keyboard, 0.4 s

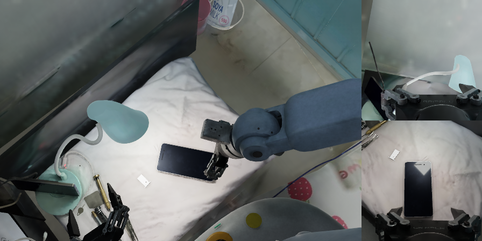R 71 1271 238, -25 97 5, 24 1 97, 96. L -188 1063 110, -33 36 87, 78 -41 47, 104. Camera 1352, 0 97 25, 100 0 0

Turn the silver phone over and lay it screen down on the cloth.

R> a13 f21 s10 x1 L> d8 f7 s6 l1
